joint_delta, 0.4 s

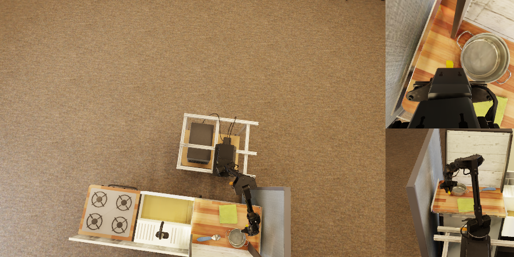R joints 29 19 20 0 39 6, 313 167 52, 22 7 -97, 39 -92 3, 11. Camera 139 -169 1438, -25 -3 -97, -14 99 0

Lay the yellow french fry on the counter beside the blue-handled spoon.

R392502469553518340489
